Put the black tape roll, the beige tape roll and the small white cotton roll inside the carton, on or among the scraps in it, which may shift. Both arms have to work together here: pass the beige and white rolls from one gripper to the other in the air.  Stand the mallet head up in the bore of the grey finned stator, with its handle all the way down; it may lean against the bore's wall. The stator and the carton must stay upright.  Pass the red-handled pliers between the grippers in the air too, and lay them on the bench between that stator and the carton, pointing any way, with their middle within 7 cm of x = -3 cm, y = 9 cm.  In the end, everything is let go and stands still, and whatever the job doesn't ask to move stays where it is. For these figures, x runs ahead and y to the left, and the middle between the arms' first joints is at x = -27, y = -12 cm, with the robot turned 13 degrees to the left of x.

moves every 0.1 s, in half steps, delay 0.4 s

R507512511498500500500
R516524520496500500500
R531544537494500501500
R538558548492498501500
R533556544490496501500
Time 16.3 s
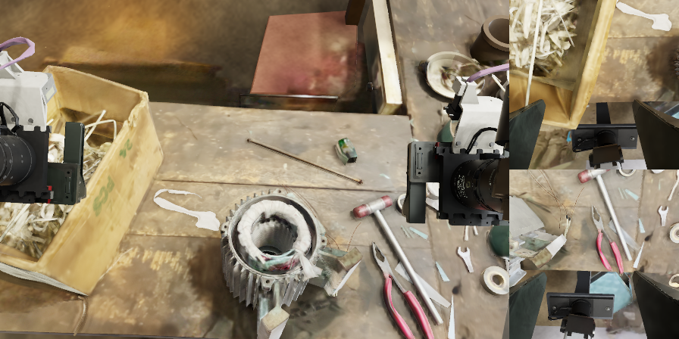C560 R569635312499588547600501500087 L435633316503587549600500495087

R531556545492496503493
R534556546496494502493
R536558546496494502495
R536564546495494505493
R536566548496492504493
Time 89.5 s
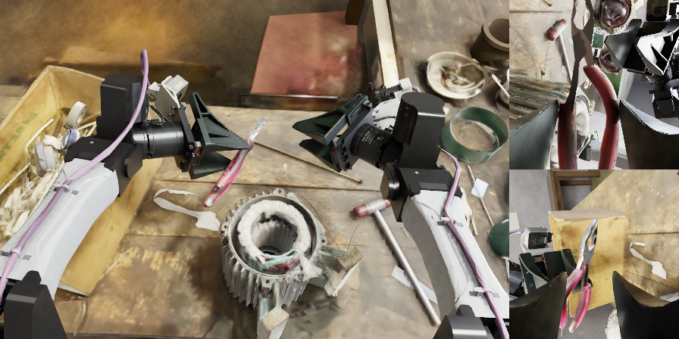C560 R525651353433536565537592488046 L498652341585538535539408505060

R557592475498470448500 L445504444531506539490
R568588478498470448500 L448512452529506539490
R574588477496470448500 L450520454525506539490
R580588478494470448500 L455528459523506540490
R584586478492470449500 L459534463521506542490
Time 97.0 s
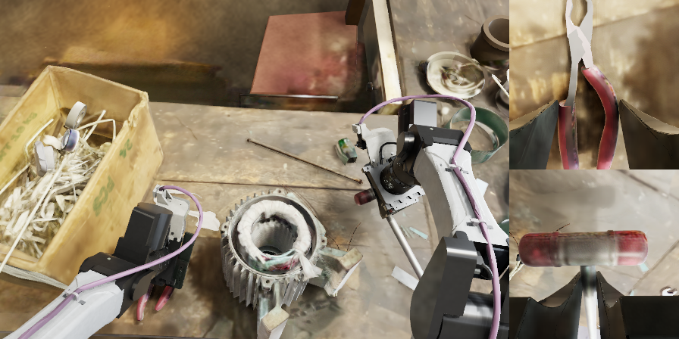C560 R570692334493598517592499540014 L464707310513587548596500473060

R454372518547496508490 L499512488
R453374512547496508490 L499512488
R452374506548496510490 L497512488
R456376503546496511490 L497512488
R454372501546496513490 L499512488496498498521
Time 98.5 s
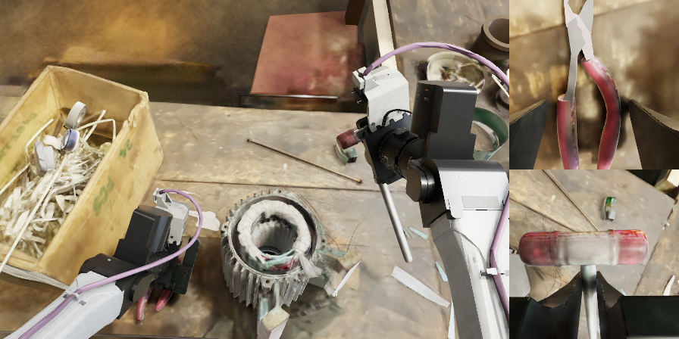C560 R551644340480566573589482541014 L463708308512588545596501473080

R446354454549494518490 L506416513509500495500
R432334438555492524490 L505396511511500495500
R455362445545496521490 L508416519513500492500
R456368437543496523490 L506418515511500495500
R450380431540496530490 L500416502505500495500
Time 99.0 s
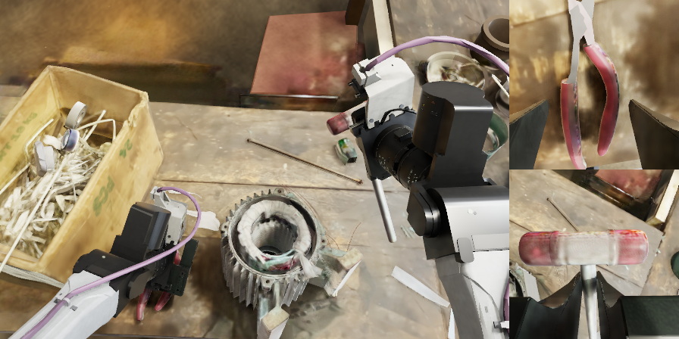C560 R543629338473549583589480541014 L462703306511590542596501473080

R432374417542492535490 L500400502509500495500
R439386413537492540490 L503404510513500492506
R457404423531496539490 L501422510513500494506
R474426437522500536490 L501442506509500495500
R482440450518500530490 L500452504507500495500
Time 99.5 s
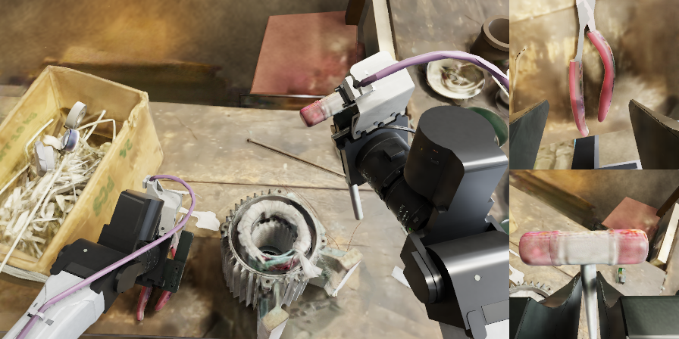C560 R529610330461524589588480544014 L462689304511590542596501473080

R498444462515502524490 L501458506507500495500
R500442464515502522490 L501462506507500495500
R500440462515502524490 L501464506507500495500
R497440460515500524490 L503464506507500495500
R501442462515500522490 L503464506507500495500
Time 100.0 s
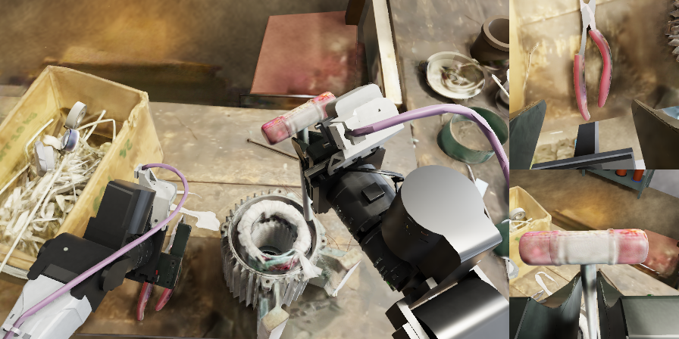C560 R517603320452508587587489549014 L462680304511589544596501473085

R504442463515502522490 L503464506507500495500
R504442463515500522490 L503464506507500495500
R504442465515500522490 L503466506509500495500
R508440467515502522490 L503468506509500495500
R510440469514502518490 L500470504507500495500
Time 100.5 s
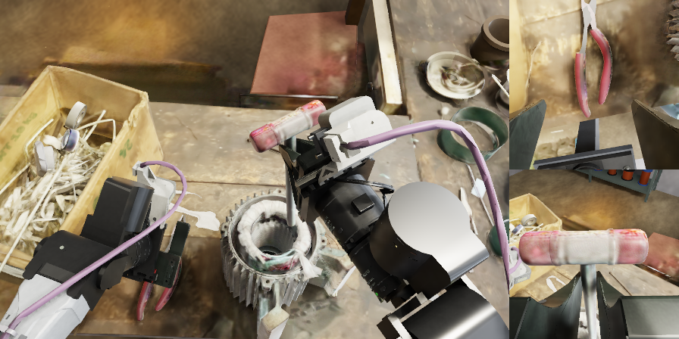C560 R513604318450505587586494550014 L461678304511589544596501473085

R515440472514502516490 L501472506507500495500
R519438474514504516490 L503472506507500495500
R519438474514502516490 L503472506507500495500
R517438474514502516490 L503472506507500495500
R517438474514502516490 L503478506505500495500
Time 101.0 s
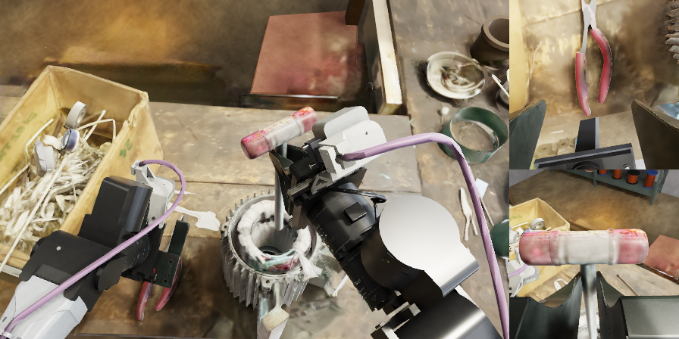C560 R511604316449502586586497551014 L461677304511589544596501473085

R515444476514502512490 L500488502
R510460485509502509490
R505474493507500505490
R502482498
R500488498
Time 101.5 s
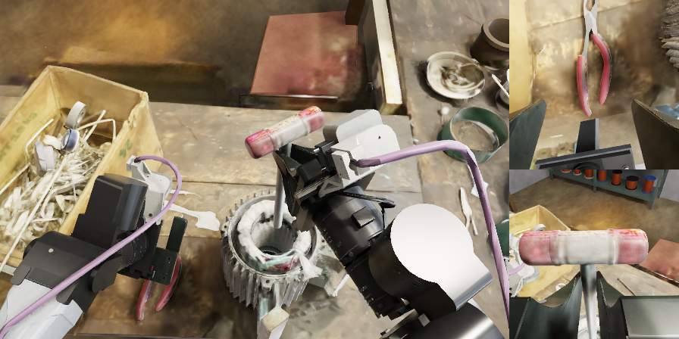C560 R512601314450498586586499550014 L461674305512587547596501474085

R500490500
R500494500
hold
hold
hold
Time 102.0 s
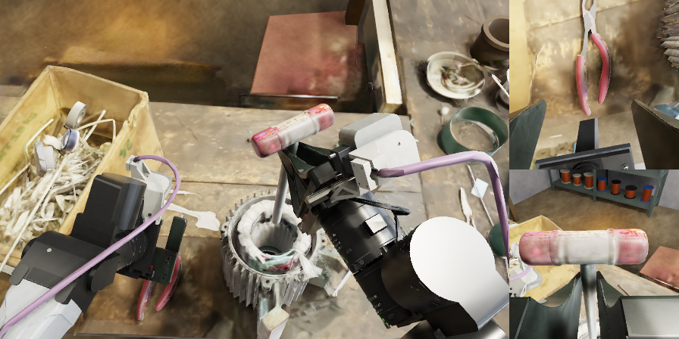C560 R513597313450493587587500550014 L461673305513587547596500473085

R498522502
R498542504
R497580506
R495614511491500493490
R493618513489500493490
R493618511491500493490
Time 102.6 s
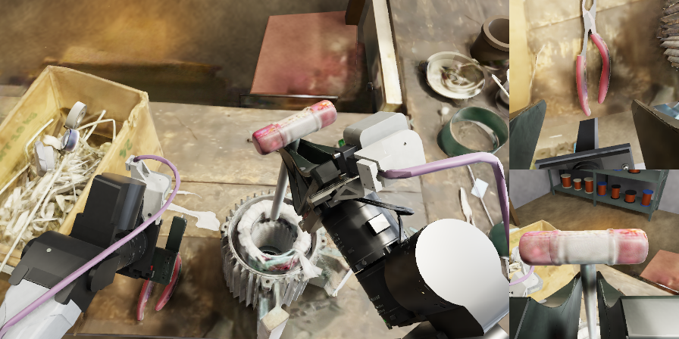C560 R513595313451490586587500550014 L461673305513587547596500473085

R497612506493500495490
R498614504493500495490
R497618506491500493490
R495620511489500493490
R495620511489500493490
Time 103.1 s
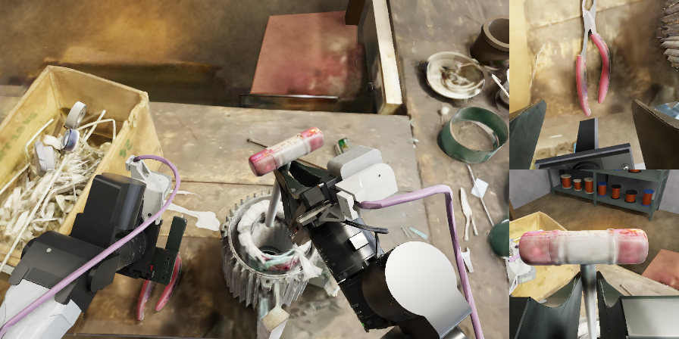C560 R512610314451489586587500550014 L461673305513587547596500473085

R493620513487500491490
R494622515485500490490
R492624519482500488490
R492628519480500488490
R492628519480500488490
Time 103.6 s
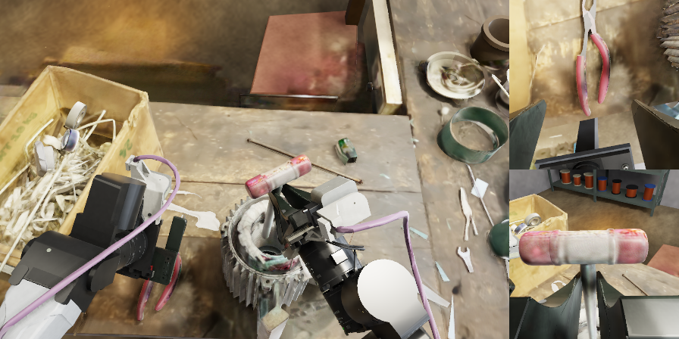C560 R511628316451490586587500550014 L461673305513587547596500473085

R497600510485500490490
R501586506487500491490
R500574504489500493490
R502564502489500493490
R504556500489500491490
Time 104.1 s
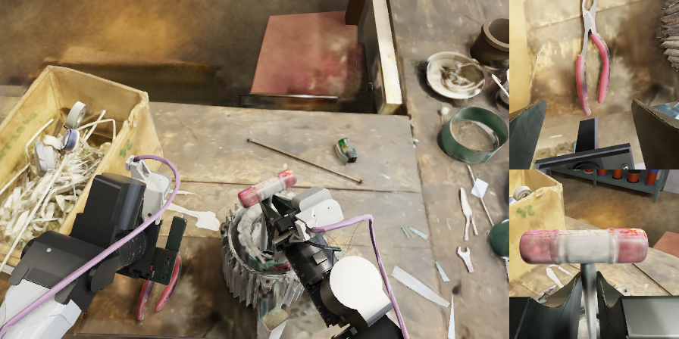C560 R509646319450498587587500550014 L461673305513587547596500473085

R506544497491500493490
R506538497493500495490
R506538497493500495490
R506540497493500495490
R506534497493500495490
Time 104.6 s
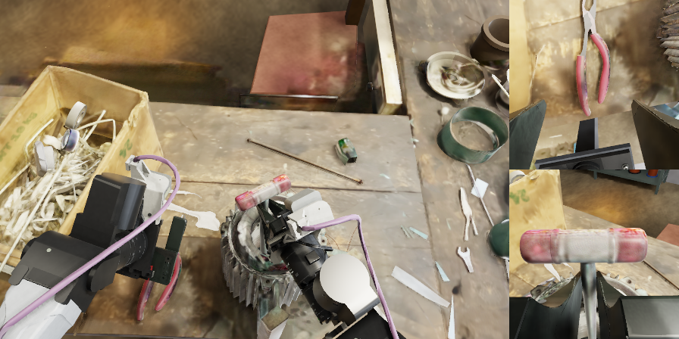C560 R508652321450500587587500550014 L461673305513587547596500473085

R502520498
R502508498498500498524
R502508498498500498524
R508510485498500498519
R515510474
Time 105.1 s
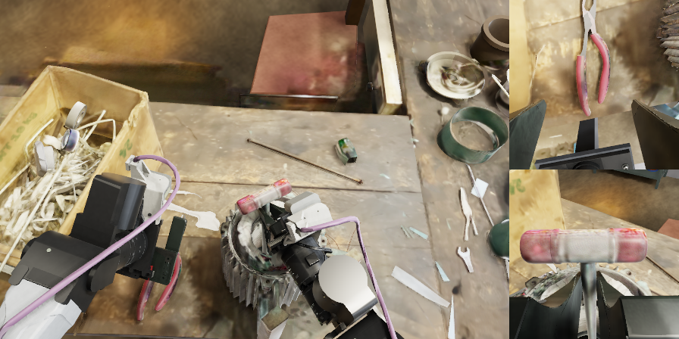C560 R509655320450503587587500550014 L461673305513587547596500473085

R529510452
R535514439
R538502433498500496510
R535492437498500498510
R525494453498500498506
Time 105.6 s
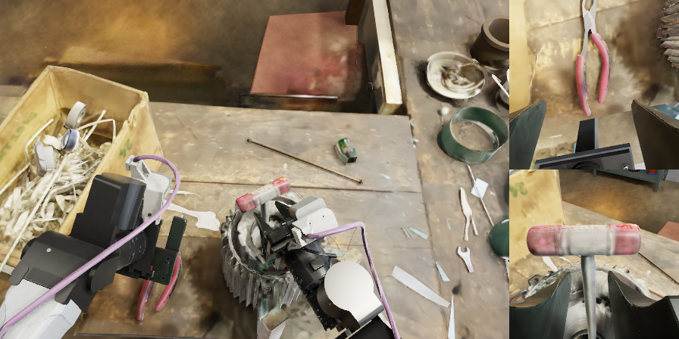C560 R510654318450501587587500550037 L461673305513587547596500473085

R523482459498502498521
R523474457496502496520
R522454463500502498532
R519436472506504503521
R512458484504504502512
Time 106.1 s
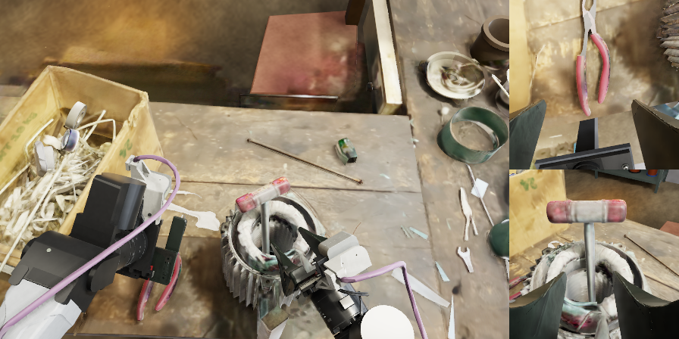C560 R518651305449501586586500551051 L461673305513587547596500473085

R507480493
R506490497
R506492497
R504492498
R504490498
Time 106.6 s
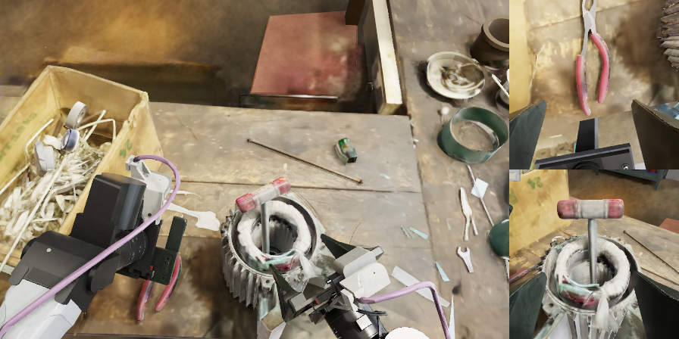C560 R521646299449502586586500551087 L461673305513587547596500473085

R504490498
R502494500
hold
hold
hold
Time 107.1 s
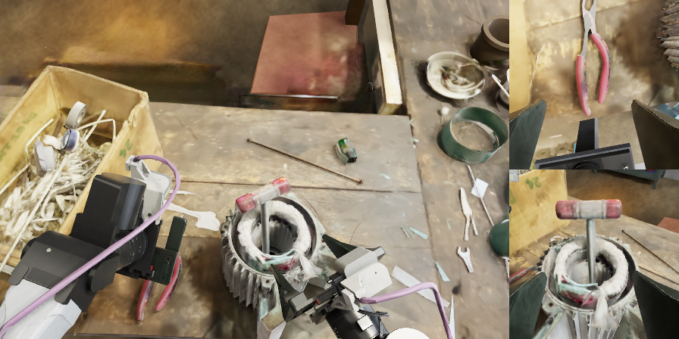C560 R521645299450502587587500550087 L461673305513587547596500473085

hold
hold
hold
hold
hold
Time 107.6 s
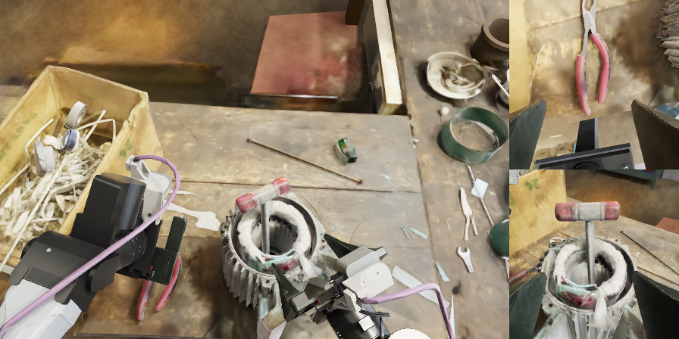C560 R522645299451502587587500549087 L461673305513587547596500473085

hold
hold
hold
hold
hold
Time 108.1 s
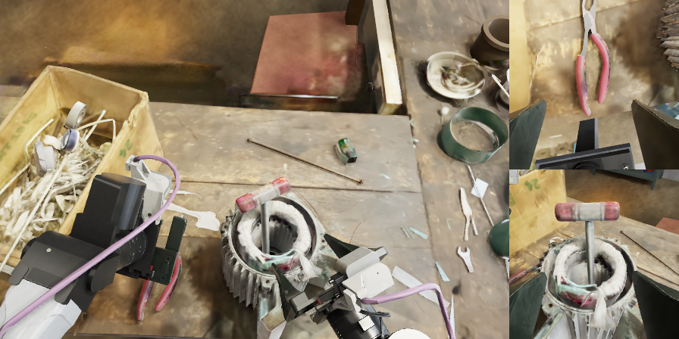C560 R522645299451502587587500549087 L461673305513587547596500473085

hold
hold
hold
hold
hold
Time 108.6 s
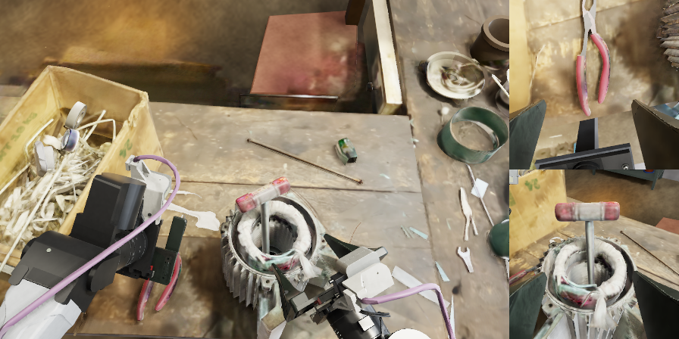C560 R522645299451502587587500549087 L461673305513587547596500473085

done
